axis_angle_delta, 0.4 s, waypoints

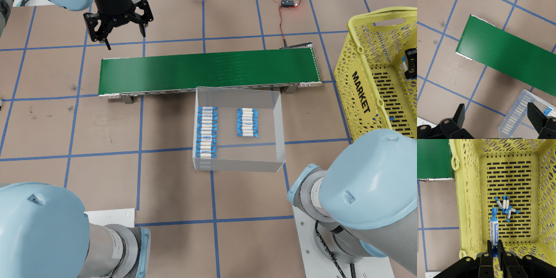R 368 -526 293, 0 0 -100, -2 -100 0, 11. L 477 199 342, -1 5 -100, 43 -90 -5, 89. Camera -38 20 897, 39 -2 -92, -6 -100 -1

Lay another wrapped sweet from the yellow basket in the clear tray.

right position: 3.8 15.5 -5.0; rotation: 0.00 0.00 1.00 33.0; gripper: 0.0
left gripper: 8.9
